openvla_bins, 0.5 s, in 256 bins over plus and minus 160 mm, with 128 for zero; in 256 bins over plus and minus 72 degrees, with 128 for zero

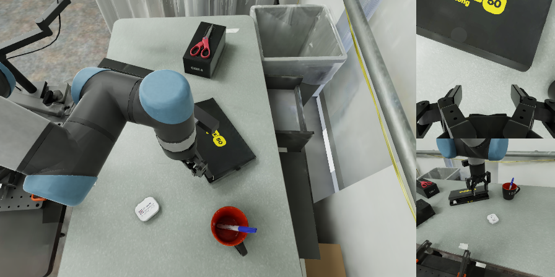R -61 63 594, 0 45 89, 77 57 -29, 70. Camera 659, -1 -45 -89

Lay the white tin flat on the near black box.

128 127 128 128 128 128 210
